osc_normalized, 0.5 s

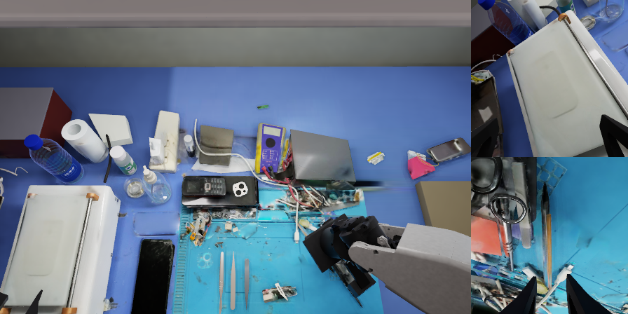R 481 -154 48, 16 11 -98, -54 84 1, 26. L 379 391 187, 77 1 -64, -33 -84 -42, 89. Camera 357 22 743, 42 0 -91, 1 -100 0

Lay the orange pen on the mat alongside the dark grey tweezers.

[0.008, -0.006, -0.049, 0.000, 0.000, 0.000, 0.42, 0.000, 0.000, 0.000, 0.000, 0.000, 0.000, -0.98]
